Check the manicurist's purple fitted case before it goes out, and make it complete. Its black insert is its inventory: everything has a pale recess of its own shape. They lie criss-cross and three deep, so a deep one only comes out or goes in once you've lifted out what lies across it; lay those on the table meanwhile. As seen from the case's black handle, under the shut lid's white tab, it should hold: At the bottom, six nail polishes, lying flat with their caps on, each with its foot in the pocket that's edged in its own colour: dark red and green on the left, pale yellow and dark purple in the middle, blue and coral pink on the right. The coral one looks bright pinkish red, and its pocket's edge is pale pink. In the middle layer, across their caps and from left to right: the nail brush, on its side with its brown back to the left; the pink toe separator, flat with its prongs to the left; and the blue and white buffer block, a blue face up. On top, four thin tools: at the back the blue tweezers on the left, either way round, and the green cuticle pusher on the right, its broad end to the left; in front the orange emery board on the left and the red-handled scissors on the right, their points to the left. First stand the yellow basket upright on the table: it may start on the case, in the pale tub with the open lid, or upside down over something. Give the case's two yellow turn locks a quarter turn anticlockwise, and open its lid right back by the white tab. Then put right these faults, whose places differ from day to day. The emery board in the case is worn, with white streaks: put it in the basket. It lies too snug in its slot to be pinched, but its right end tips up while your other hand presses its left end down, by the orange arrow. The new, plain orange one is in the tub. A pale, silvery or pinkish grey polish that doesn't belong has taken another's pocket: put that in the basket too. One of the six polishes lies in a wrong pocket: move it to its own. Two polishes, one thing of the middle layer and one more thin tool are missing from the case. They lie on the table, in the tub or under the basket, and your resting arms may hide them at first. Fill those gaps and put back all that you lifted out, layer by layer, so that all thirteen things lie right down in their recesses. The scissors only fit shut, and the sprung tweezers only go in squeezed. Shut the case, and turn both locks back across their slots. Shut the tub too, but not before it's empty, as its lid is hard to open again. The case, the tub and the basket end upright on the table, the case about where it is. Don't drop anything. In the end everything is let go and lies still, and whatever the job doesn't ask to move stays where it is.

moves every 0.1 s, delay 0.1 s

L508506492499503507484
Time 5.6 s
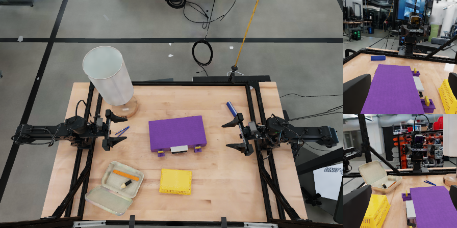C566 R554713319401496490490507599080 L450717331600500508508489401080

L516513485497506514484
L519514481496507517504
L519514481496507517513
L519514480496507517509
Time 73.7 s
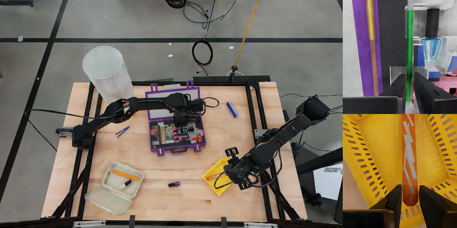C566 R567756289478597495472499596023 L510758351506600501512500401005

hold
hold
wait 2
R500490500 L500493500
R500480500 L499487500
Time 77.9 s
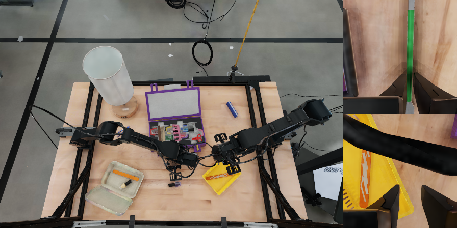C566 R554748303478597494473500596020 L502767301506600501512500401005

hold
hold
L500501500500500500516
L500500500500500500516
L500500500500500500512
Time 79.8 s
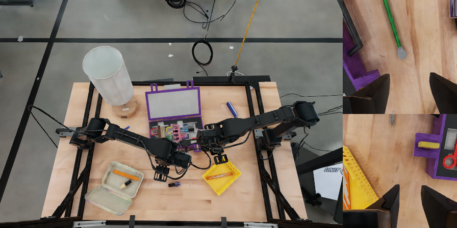C566 R542743315486599497480500598020 L490748298499600500472500404040

R480501519501503496500 L500500499503560500500
R481504519501503496500 L500500500503560500500
R482505518501503496500 L500500500502559499500
R481505518501503496500 L499500499502559499500
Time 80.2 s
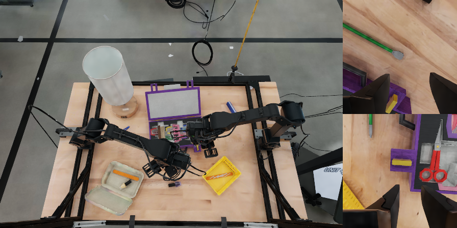C566 R534744322492600498484500599020 L491748297499600500409499458040

R485510514501503496500 L500500499501536500500
R489514510501502497500 L500500500501512500500
R492514507501502497500
R495508505
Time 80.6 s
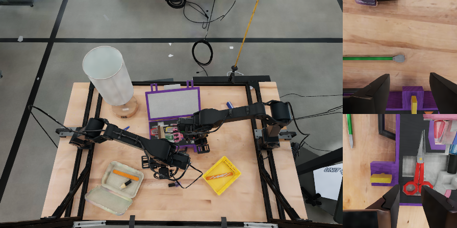C566 R529749327497600499487500599020 L491748297499600500401499488040

R496506504
R496506504500501499500
R496507504
R498505502
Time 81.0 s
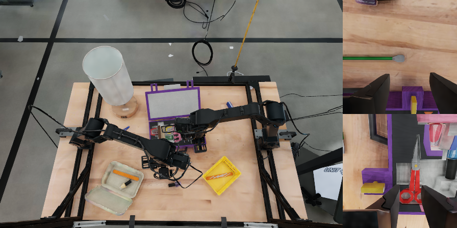C566 R528751328498600500488500599020 L491748297499600500401499488040

R498503502
R498504503501501499500
R498504502
R498504502
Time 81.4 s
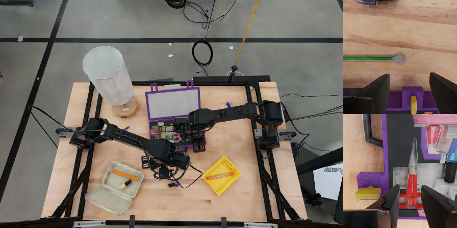C566 R527753329499600500488500599020 L491748297499600500401499488040

R498505502
R498504502500501499500
R499502502
hold
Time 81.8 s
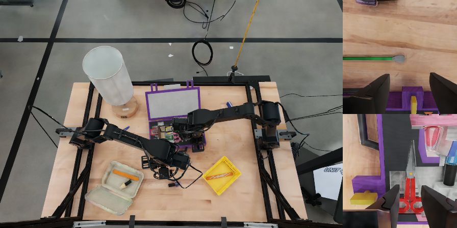C566 R526754329500600500489500599020 L491748297499600500401499488040

hold
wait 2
R499503500
R499506500
R499507500500499501500
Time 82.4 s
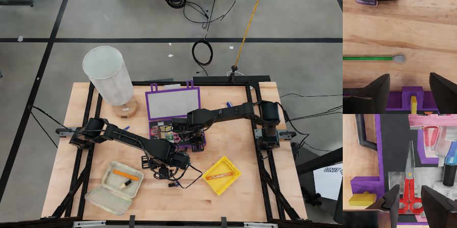C566 R526755329500600500489500599020 L491748297499600500401500488040

R500505500
R500504500
R501504500
R500505500
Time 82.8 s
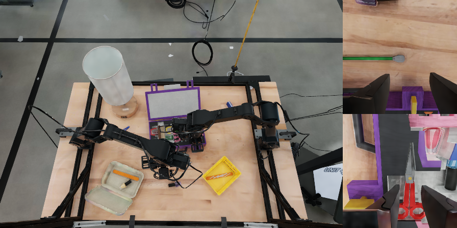C566 R526757329499600500489500599020 L491748297499600500401500488040

R500506500
R501504500
hold
hold
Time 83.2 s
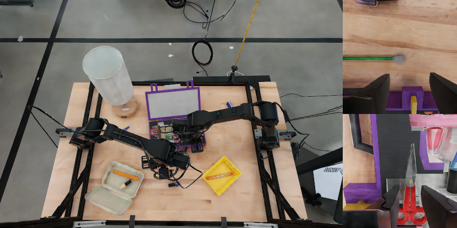C566 R526758329499600500489500599020 L491748297499600500401500488040

hold
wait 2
R500500500500500500479
R500500500500500500479
R500500500500500500490
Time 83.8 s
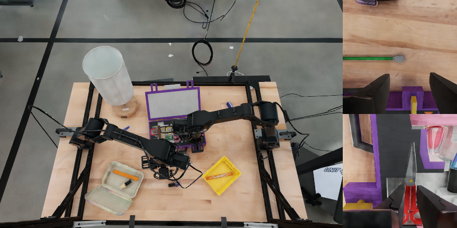C566 R526758329499600500489500599011 L491748297500600500401500488040

R500500500500500500490
R500500500500500500490
R500493500
R500487500
R506469500
R513454501
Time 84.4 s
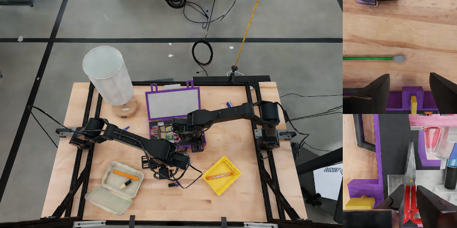C566 R526753329499600500489500599011 L491748297500600500401500488040

R518448502
R521452501
R526468502
R532482502
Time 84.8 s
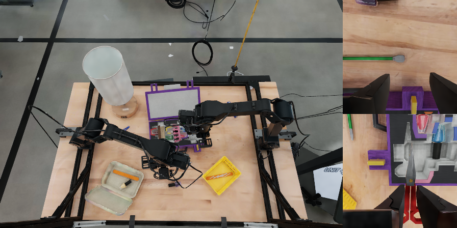C566 R535734330498600500489500599011 L491748297500600500401500488040

R529492502
R527502501500500499490
R530512502
R525513502
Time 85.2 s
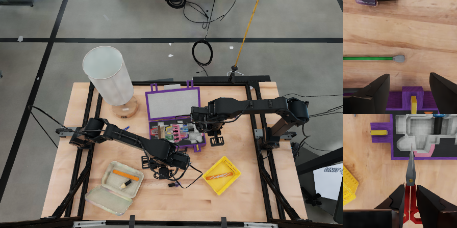C566 R547734330500600500489500599011 L491748297500600500401500488040

R516520501
R511530501
R509533501
R507533501
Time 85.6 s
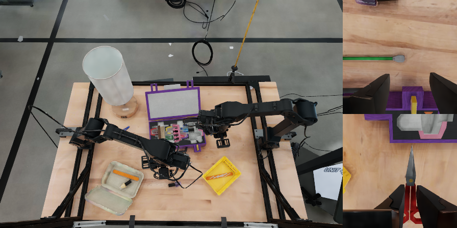C566 R553746331500600500489500599011 L491748297500600500401500488040

R506535501
R506534501
R504522501
R503517500
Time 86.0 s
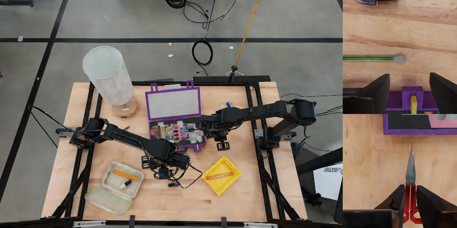C566 R556757331499600500489500599011 L491748297500600500401500488040

R502517500
R503518501
R502514501
R502511500
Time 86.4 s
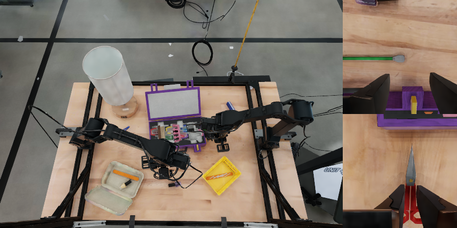C566 R557762331499600500489500599011 L491748297500600500401500488040

R502509500
R502507500
R501506500
R501506500
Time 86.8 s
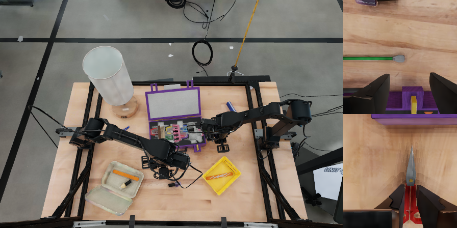C566 R557765331499600500489500599011 L491748297500600500401500488040

R501505500
R501505500
R501505500
R501503500
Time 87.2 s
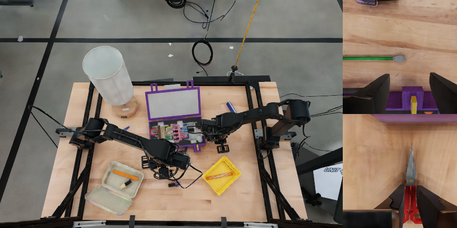C566 R558767331499600500489500599011 L491748297500600500401500488040

hold
hold
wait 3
R500500501500500500514
R500500500500500500514
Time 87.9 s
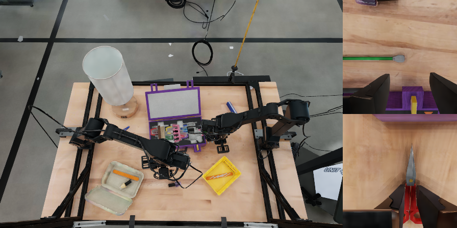C566 R558767331499600500489500599012 L491748297500600500401500488040

R500500500500500500512
hold
hold
hold
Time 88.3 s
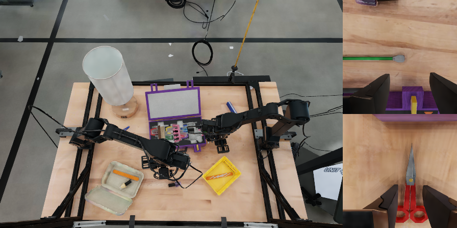C566 R558767331499600500489500599023 L491748297500600500401500488040

hold
R500496500 L505501514
R500492500 L510503528
R500490500 L513504536
R500493500 L508503522
R503487493 L508503522
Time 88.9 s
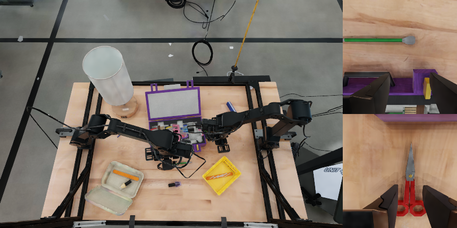C566 R558764331500600500489500599023 L495749308500600500401500488040

R506479486 L510504527
R507473482 L512505536
R504483489 L507503522
R504483489 L507502522
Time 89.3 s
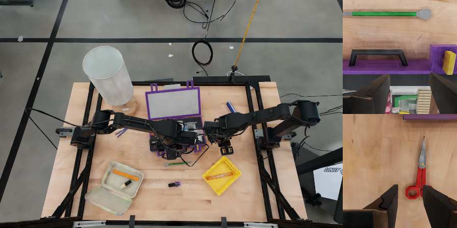C566 R560756325500600500489500599023 L499750318500600500401500488040

R506479485 L510503528
R506475483 L512504533
R505483489 L507503522
R501493495 L506504516
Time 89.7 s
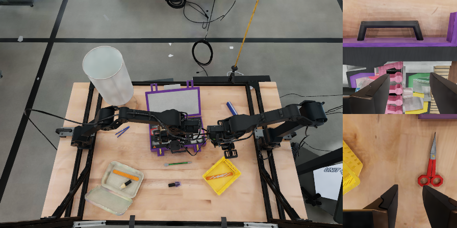C566 R562748320499600500489500599023 L502751328500600499401500488040

L506505515
L505506516
L504505513
L503504510
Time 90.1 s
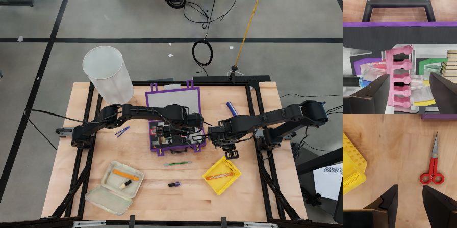C566 R562748320499600500488500599023 L505753334500600499401500488040

L502503508
L502503506
L502503505
L502502505501500500500
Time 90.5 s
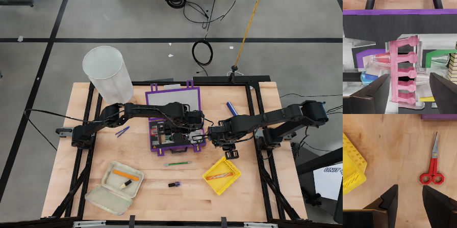C566 R562748320499600500488500599023 L506754336500600499401500488040

L502502505
L501503504
L501502504
L500501502
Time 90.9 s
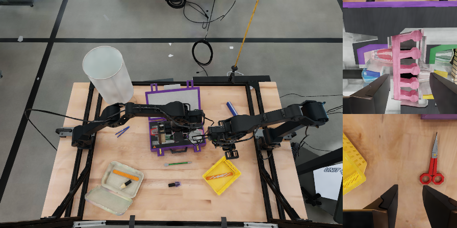C566 R562748320499600500488500599023 L506754338500600500401500488040

hold
hold
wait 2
L500506500
L501511500
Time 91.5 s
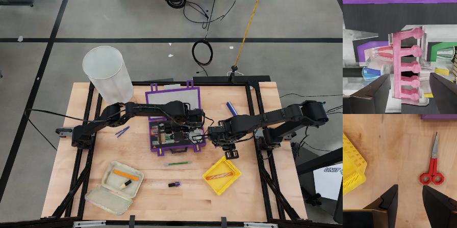C566 R562748320499600500488500599023 L506755338500600500401500488040

L501511500
L500509500
L500507500
L500506500
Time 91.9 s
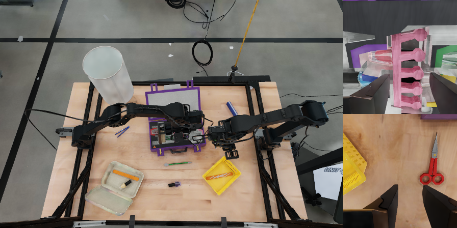C566 R562748320499600500488500599023 L506759338500600500401500488040

L501505500
L500506500
L500505500
L500504499
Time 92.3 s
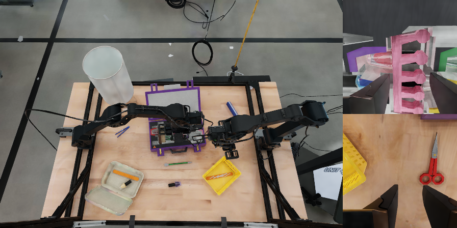C566 R562748320499600500488500599023 L506761338500600500401500488040

L500502499
L500501500
hold
hold
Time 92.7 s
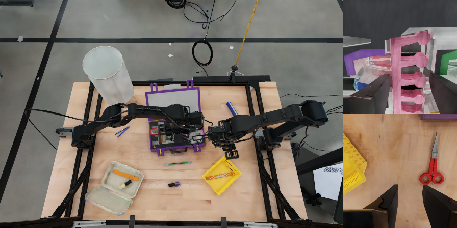C566 R562748320499600500488500599023 L506762338499600500401499488040

hold
L500500500500499500460
L500499500500499500460
L500500500500500500468
L500499501500500500468
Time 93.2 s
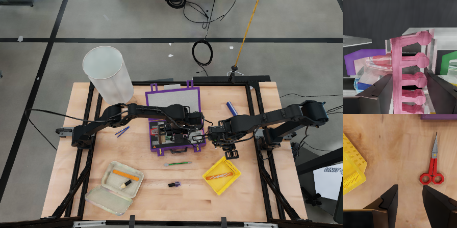C566 R562748320499600500488500599023 L506761338500600500401500488033

L500500500500500500468
L500487500
L499475500
L485464495
L470460490
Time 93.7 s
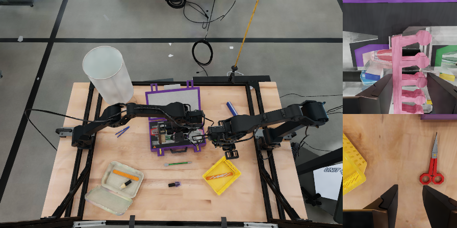C566 R562748320499600500488500599023 L504753338499600500401499488033

L464476488
L464490488
L465499489
L466499489
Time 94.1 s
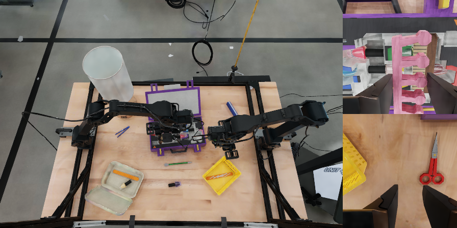C566 R562748320499600500488500599023 L490746333500600500401500488033

L465500488
L465501488
L477501492
L478503493
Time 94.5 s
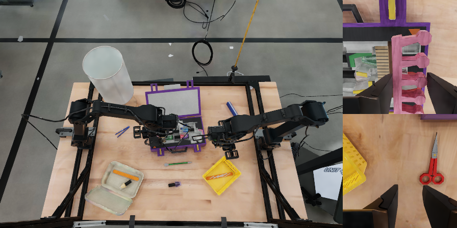C566 R562748320499600500488500599023 L478746329500600500401500488033

L472506491499500501490
L468508489
L475516491
L479526493
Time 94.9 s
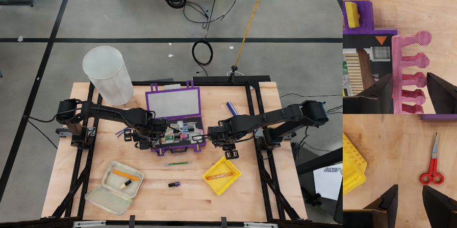C566 R562748320499600500488500599023 L467749326499600500401499488033

L483527494
L488524496
L492520497
L495517498
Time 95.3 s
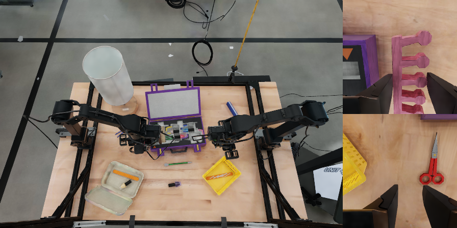C566 R562748320499600500488500599023 L461759324499600500401499488033

L496514499
L496511499
L497509499
L498507499
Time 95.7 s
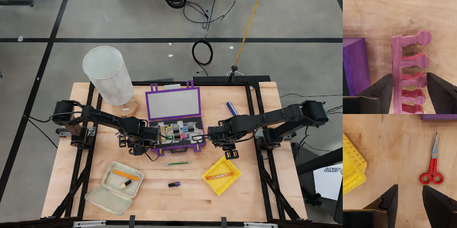C566 R562748320499600500488500599023 L460763324499600500401499488033

L498506499
L498505499
L498506500
L498506500
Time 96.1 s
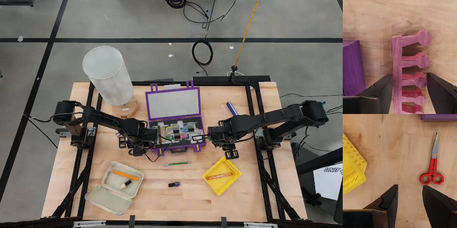C566 R562748320499600500488500599023 L459765323500600500401499488033

L499505500
L499502500
hold
hold
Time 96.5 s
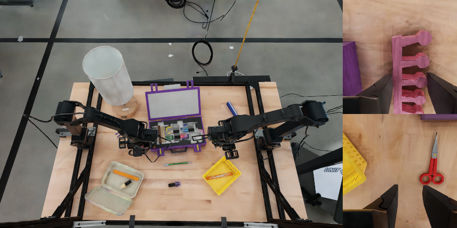C566 R562748320499600500488500599023 L459767323499600500401499488033

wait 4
L500500500500500500514
L500501500500500500514
L500500499500500499512
hold
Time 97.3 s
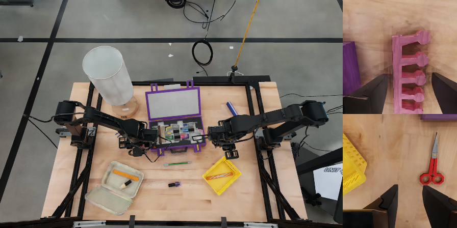C566 R562748320499600500488500599023 L459767323500600500401500488045

hold
hold
hold
R486501505 L500493501
R472502511 L500487500
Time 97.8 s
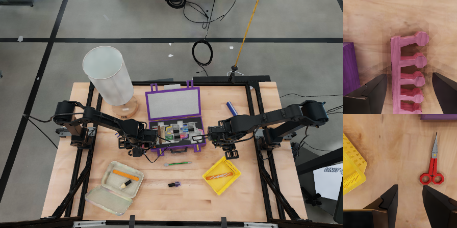C566 R560748320500600500489500599023 L459766323501600500401500488045

R468502512 L501484500
R468503512 L498482492500494500486
R467503512 L497479484499489500486
R469502511 L496480481499487500492
